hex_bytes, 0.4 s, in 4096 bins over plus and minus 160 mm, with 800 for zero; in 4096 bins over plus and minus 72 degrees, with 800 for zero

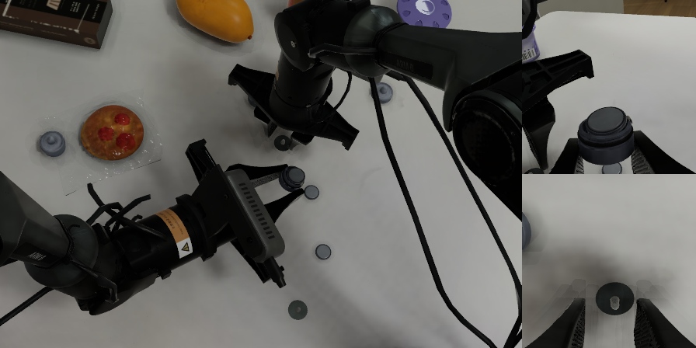R 102 682 346, 0 100 0, 87 0 -50, 26. L 90 612 246, 81 27 52, 53 6 -85, 26. Camera 708, 10 92 39, 99 -10 0

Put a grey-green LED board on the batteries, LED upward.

8037F9836800800800BFC800800800800800800F0A
